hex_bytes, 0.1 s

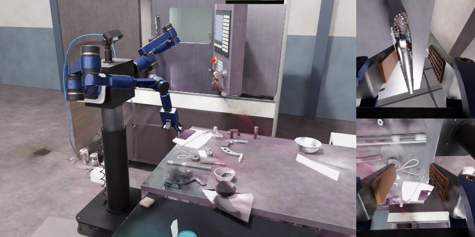R -26 665 1568, 14 91 39, -94 0 34, 47. L -209 286 2944, 8 -46 88, -100 0 9, 42. Camera 866, 0 34 94, 100 0 0

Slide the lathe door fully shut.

8008008008008008005E38178E78337D37FD82D743
